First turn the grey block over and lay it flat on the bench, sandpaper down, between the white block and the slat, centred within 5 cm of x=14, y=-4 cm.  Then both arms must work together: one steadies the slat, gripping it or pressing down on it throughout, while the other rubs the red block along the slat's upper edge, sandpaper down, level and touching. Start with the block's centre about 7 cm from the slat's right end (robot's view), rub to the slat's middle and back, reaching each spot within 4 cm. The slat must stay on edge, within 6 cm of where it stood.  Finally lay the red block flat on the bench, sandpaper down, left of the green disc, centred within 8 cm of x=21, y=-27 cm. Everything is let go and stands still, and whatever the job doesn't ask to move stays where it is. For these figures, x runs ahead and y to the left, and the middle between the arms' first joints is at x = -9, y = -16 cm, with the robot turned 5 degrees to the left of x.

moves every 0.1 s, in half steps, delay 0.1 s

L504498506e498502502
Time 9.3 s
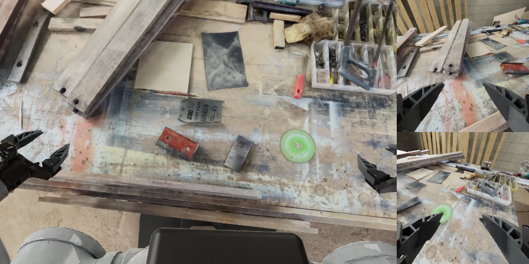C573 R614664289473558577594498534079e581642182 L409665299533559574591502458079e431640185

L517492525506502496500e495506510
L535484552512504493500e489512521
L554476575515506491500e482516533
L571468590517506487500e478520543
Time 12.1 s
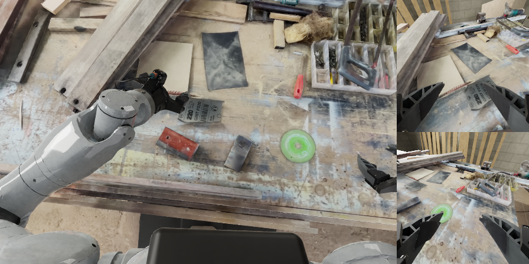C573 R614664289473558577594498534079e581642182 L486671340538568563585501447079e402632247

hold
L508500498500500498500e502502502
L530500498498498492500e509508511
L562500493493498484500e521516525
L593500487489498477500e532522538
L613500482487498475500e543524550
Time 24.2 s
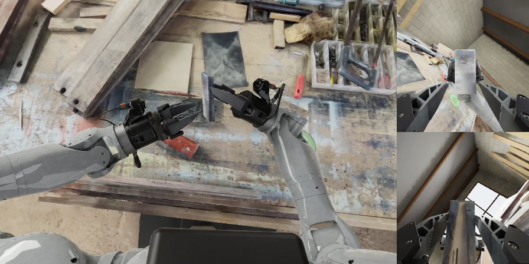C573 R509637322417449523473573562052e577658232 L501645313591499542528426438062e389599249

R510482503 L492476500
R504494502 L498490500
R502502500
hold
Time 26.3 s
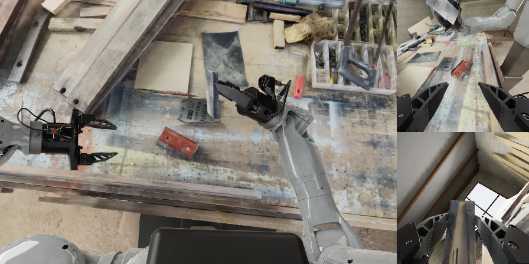C573 R510635322417449523473573562052e578658231 L441672295578562509504509401062e386589223

L342548459499512552500e504488468
L348536456496510546500e504488470
L358524456494506542500e505490472
L376516459494504536500e505490476
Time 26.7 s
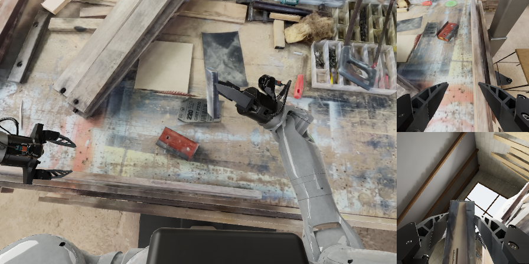C573 R510635322417449523473573562052e578658231 L409681286552586501492506400062e387587217

L400508465494502530500e505492480
L425504472495502522500e503494486
L457500484497500512500e502498492
L482498495e500500496
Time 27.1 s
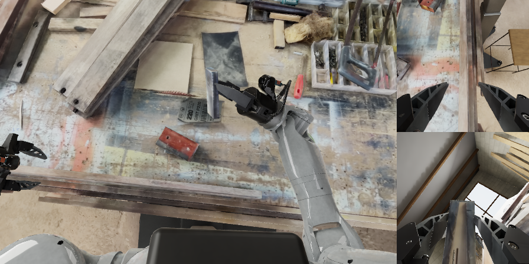C573 R510635322417449523473573562052e578658231 L394682280538593497490501401062e388585214

L494500500
hold
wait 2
L498520498e498506508
L498556498e495516522
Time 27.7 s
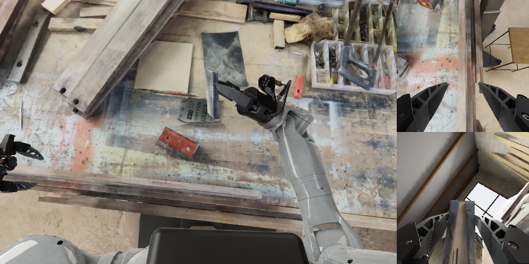C573 R510635322417449523473573562052e578658231 L393683280537593497490501400062e387586214

L500566496e495518526
L502536494e497510516
L500508498
hold
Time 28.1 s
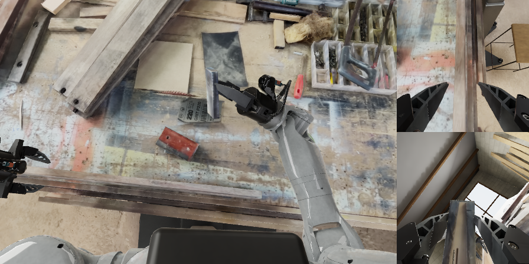C573 R510635322417449523473573562052e578658231 L393691279537593497490501400062e387588217

hold
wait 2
L502500502500500500460
L500500500500500500460
L500500500500500500460
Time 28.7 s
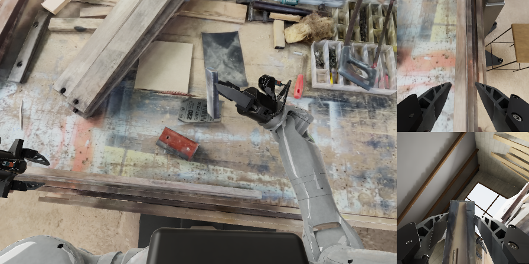C573 R510635322417449523473573562052e578658231 L393691280537593497490501400029e387588217

L500500500500500500479
L500502496498500500488
L500502498498500500488
L500502498500500500488
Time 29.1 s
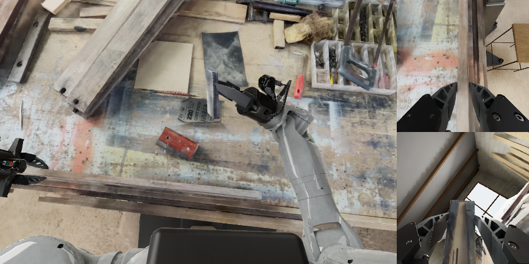C573 R510635322417449523473573562052e578658231 L393691280537593497490501400021e387588217

hold
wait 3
R488502495502496494490e504498506
R459508480509488480490e515494515
R426518458518480461490e532486530
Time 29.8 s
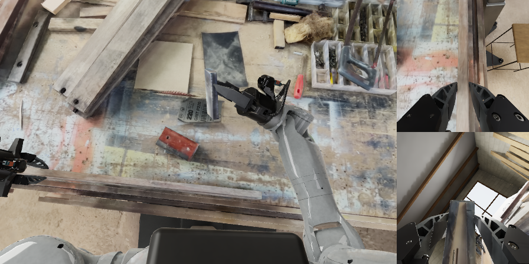C573 R507637320413454519475574563052e580657233 L393691280537593497490501400021e387588217

R407538435529470443490e546476541
R408564417538464432490e557468549
R427592408544464424490e565458552
R461616406550464419490e571448550
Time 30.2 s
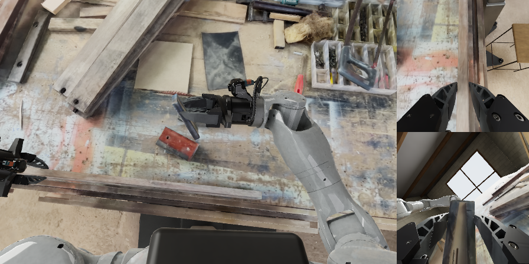C573 R489651305400500492494564577052e590650241 L393691280537593497490501400021e387588217

R501632414554466419490e574438546
R538632432556468423490e572432540
R567622450554470429490e566430532
R582602466551474439490e559432521
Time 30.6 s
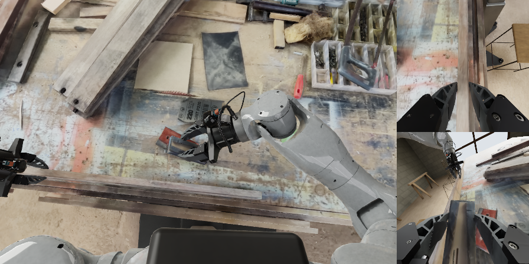C573 R495679291421559484502529596052e604638248 L393691280537593497490501400021e387588217

R585578477545478450490e551436511
R579554484536482462490e542446504
R561534491528486471490e530458502
R536518496515492485490e518474501
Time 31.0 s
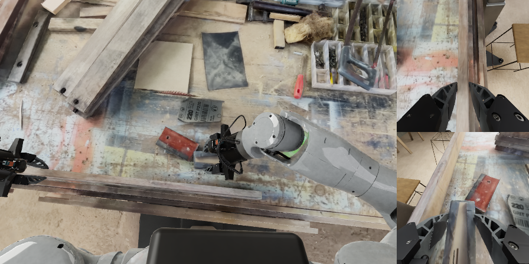C573 R511692288444582495494502600052e612628251 L393691280537593497490501400021e387588217

R512506499506496494490e506490500
hold
hold
hold
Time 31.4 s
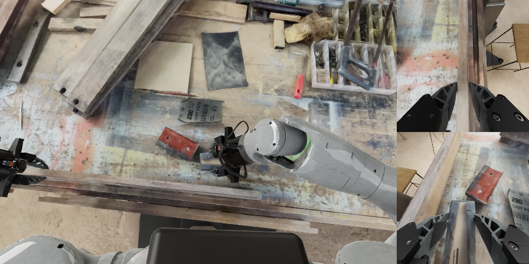C573 R513693287446584496493500600052e614626251 L393691280537593497490501400021e387588217

hold
R498516502e496506500
R498548502e490516497
R500560498e490518495
R502536492e494510496
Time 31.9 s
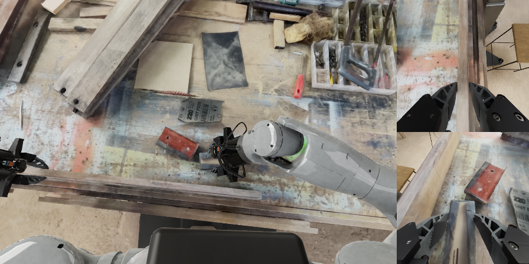C573 R512700288446584497492499600052e613628251 L393691280537593497490501400021e387588217

R500510496
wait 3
R500504500
R500506500
R500508500
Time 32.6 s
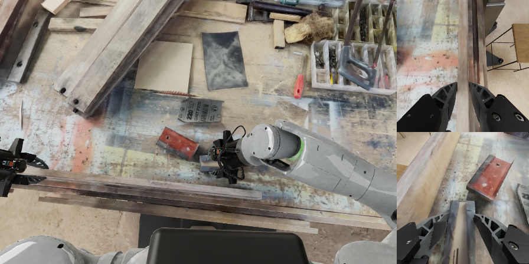C573 R513701288446584496492500600052e612629250 L393691280537593497490501400021e387588217

R500510500
R500510500
R500508498
R500508498
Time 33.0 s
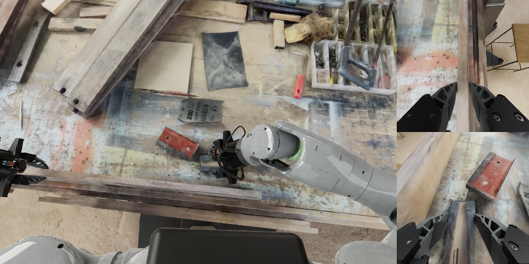C573 R512703288445584496492499600052e612629250 L393691280537593497490501400021e387588217

R500500500
hold
hold
hold
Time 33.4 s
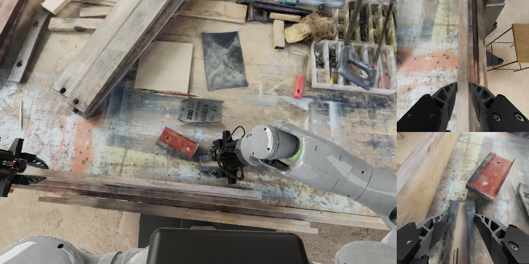C573 R512703288445584496492499600052e612629250 L393691280537593497490501400021e387588217

R500502500500500500514
R500502500500500500511
R500500500500500500507
hold
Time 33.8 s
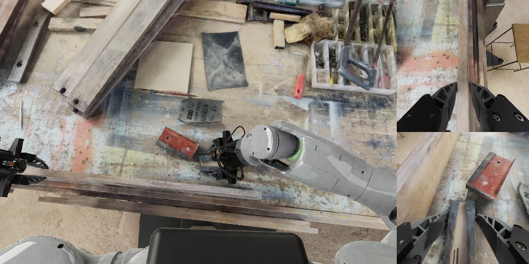C573 R512703288446584496493500600061e612629250 L393691280537593497490501400021e387588217

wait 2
R512500501
R524500501
R532500502
R532500502
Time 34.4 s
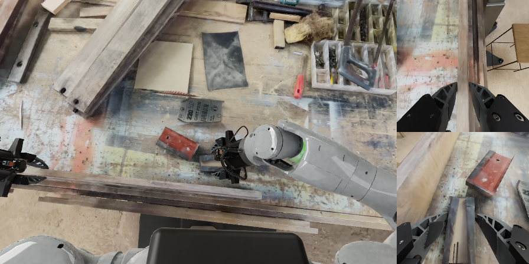C573 R516703288446584496492499600061e614627249 L393691280537593497490501400021e387588217

R532500502
R532500502
R530500502
R530500502
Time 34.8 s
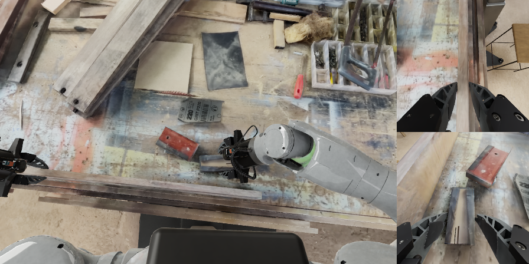C573 R522703288445584496492499600061e616624247 L393691280537593497490501400021e387588217

R530500502
R532502502
R534502502
R534500502
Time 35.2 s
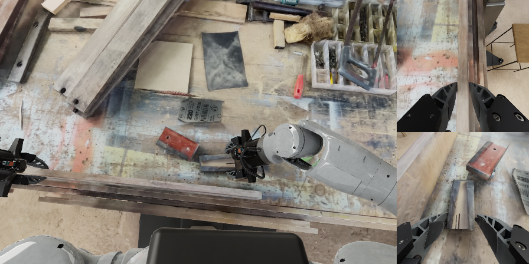C573 R527703289445584496492499600061e619621244 L393691280537593497490501400021e387588217

R532500504
R530500504
R520500501498502500460
R508502500498500500460
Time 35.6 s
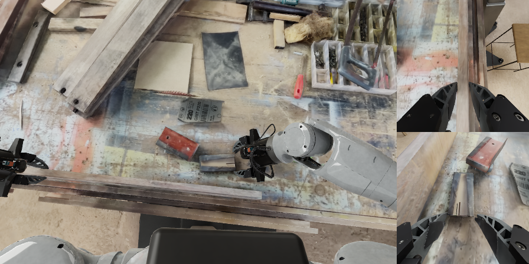C573 R532703289445584496493500600048e621619243 L393691280537593497490501400021e387588217

R502500500500500500470
R500500500500500500489
hold
hold
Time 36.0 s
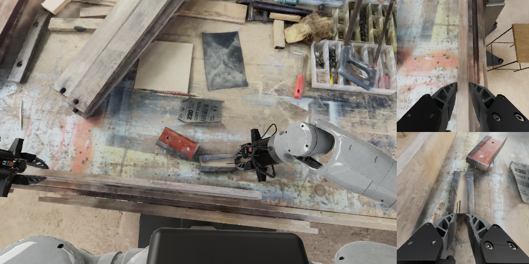C573 R533703289445584496492500600018e621619243 L393691280537593497490501400021e387588217

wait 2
R490500499
R478500499
R468500498500496500500
R466498500
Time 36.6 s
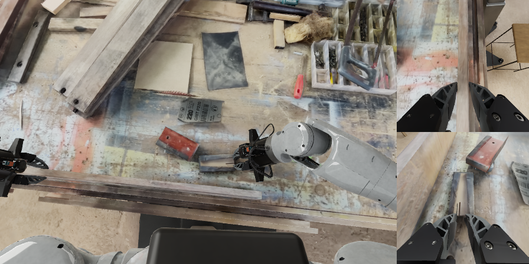C573 R529703289446584495492500600018e619620244 L393691280537593497490501400021e387588217

R468498500
R470500498502496502500
R468500498
R468500498500496500500
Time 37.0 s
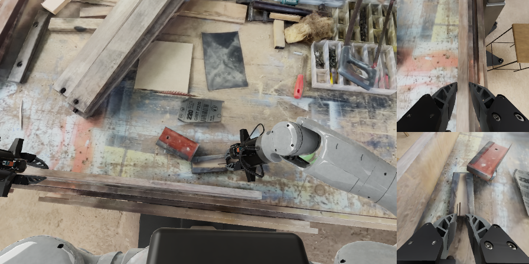C573 R523703289445584494490500599018e617624247 L393691280537593497490501400021e387588217

R470498498
R470498498500496500500
R470500498
R468500498500496500500
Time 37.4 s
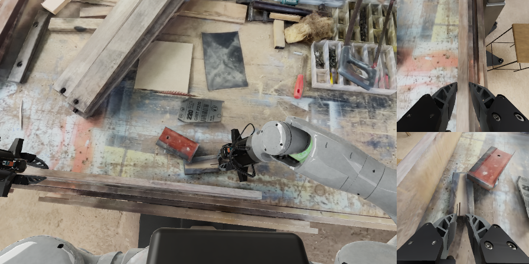C573 R518703288446584493488500599018e614626250 L393691280537593497490501400021e387588217

R472500499
R472498497500496502500
R470500496500494502500
R468500496
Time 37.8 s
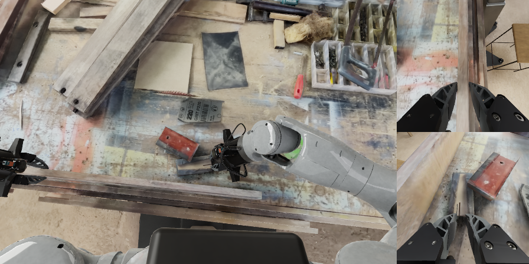C573 R512703288446583491485500599018e611629252 L393691280537593497490501400021e387588217

R472500499
R472500497502496500500
R470500496
R468498496500496500500
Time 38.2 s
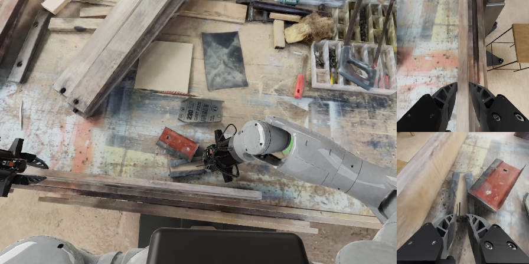C573 R507703287446584491483500598018e607631255 L393691280537593497490501400021e387588217

R472498499
R490488501
R506476502
R511450515500498500512
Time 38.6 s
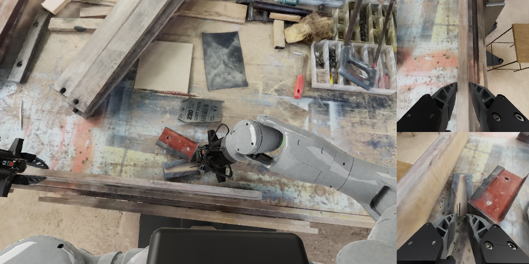C573 R504701287446584490481500598018e606632257 L393691280537593497490501400021e387588217

R511430527502498500512
R502420536504500500540
R496422534502502500540
R495452522502500500536
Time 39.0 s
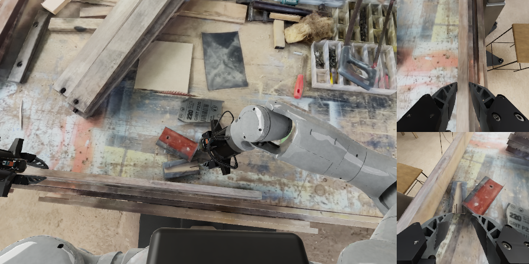C573 R505687292447584489481501598061e607628260 L393691280537593497490501400021e387588217

R495482510502498502517
R498498500500500500507
hold
hold
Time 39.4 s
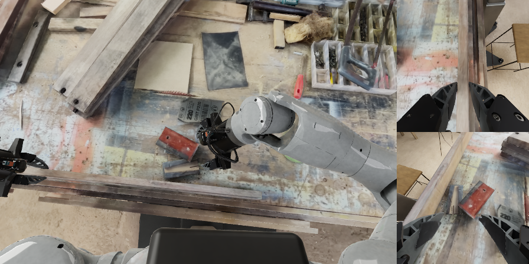C573 R505684293447584490481500598078e607627261 L393691280537593497490501400021e387588217

hold
R492502500502502504500e498506496
R472504500503506510500e493520488
R450506501503514516500e485538477
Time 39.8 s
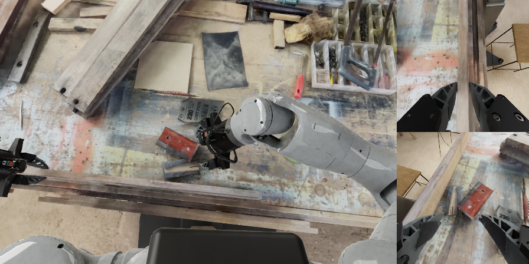C573 R503685294444582492483498599078e606629260 L393691280537593497490501400021e387588217

R432504502503522524500e478554465
R428504502500532528500e473564448
R432506506500538528500e469568434
R445506511499542528500e466564424
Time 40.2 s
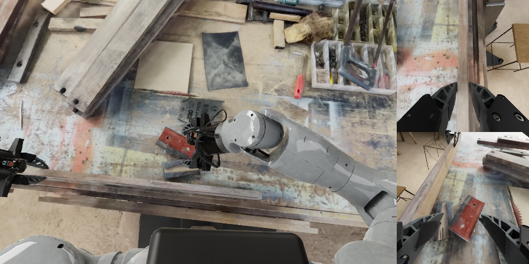C573 R489685297430570510506492600078e601639251 L393691280537593497490501400021e387588217

R465508514495546524500e466558418
R485514515493546518500e468548418
R497516512493542514500e472536424
R508518508493534510500e479524439
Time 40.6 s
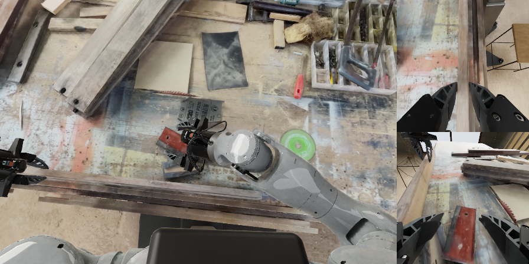C573 R484686302428561533539497592078e595649237 L393691280537593497490501400021e387588217

R508514500494520506500e488512461
R504506498498508502500e495506484
hold
hold
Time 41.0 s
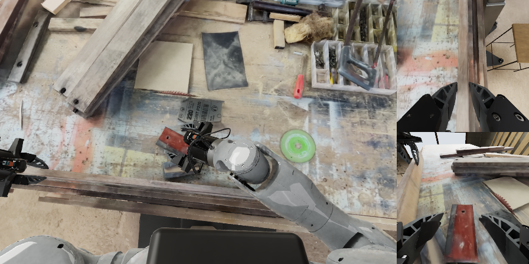C573 R485688302429560538547500588078e593651231 L393691280537593497490501400021e387588217

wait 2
R498508500
R498518500
R500528498
R500532496
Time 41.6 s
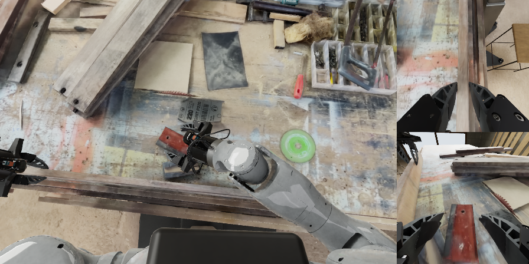C573 R485690303429559538547499588078e593651230 L393691280537593497490501400021e387588217

R500534496
R500524496
R500518498
R500516498
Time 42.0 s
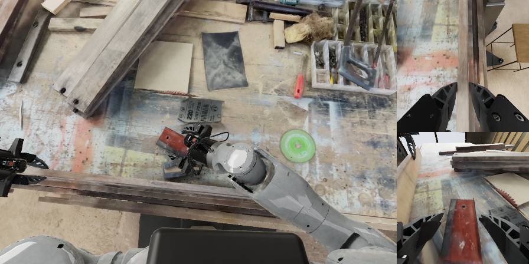C573 R485695303429559538547500588078e593652230 L393691280537593497490501400021e387588217

R500518498
R500516498
R500508498498500500468
R500504498498500500468
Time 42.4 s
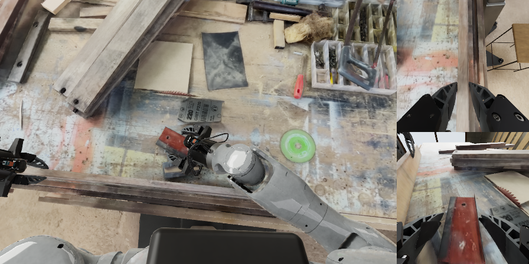C573 R485697303429560538547500588066e592652230 L393691280537593497490501400021e387588217

R500502498498500500481
R500502498498498500484
R500502498498498500484
R502502500500500498484
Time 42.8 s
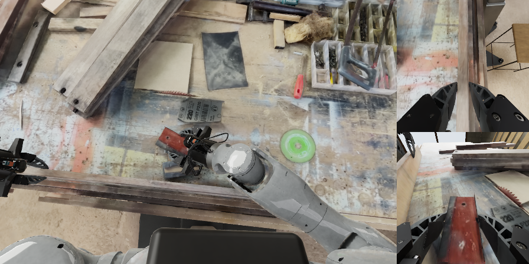C573 R485697302429560537547500588063e592652230 L393691280537593497490501400021e387588217

R502490500
R500478498
R508446494
R519420489
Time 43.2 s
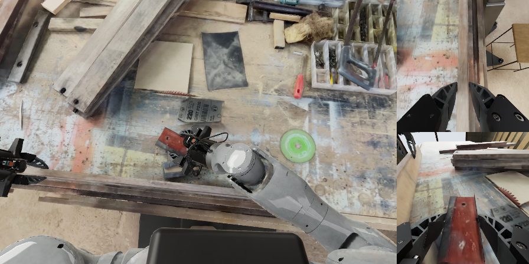C573 R486693301430561537547500588063e593651230 L393691280537593497490501400021e387588217

R514442495
R504480498
hold
hold
